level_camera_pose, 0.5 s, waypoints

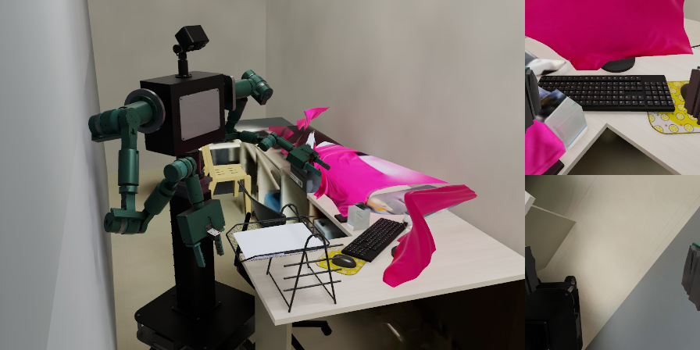R -162 764 1349, 21 97 -13, -59 1 -81, 80. L 283 762 2159, 77 39 -51, -56 2 -83, 80. Camera 1070, 0 34 94, 100 0 0
R460691587521597487441501419080 L571691790577539449444502417080

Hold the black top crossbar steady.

R467692606517598495473499404080 L558683742557552437424505435080
